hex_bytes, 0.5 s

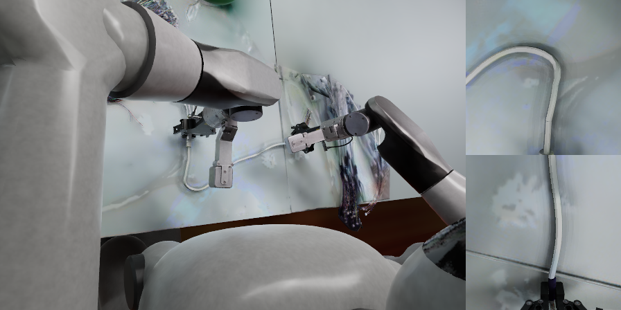R 607 679 198, -3 100 0, -36 -1 93, 7. L 272 679 180, -1 100 -8, -100 -1 -3, 14. Camera 701, 50 85 17, 86 -51 0

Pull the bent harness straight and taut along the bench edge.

7E4821823800800800FFF7CD7A981B8087FD89DFFF
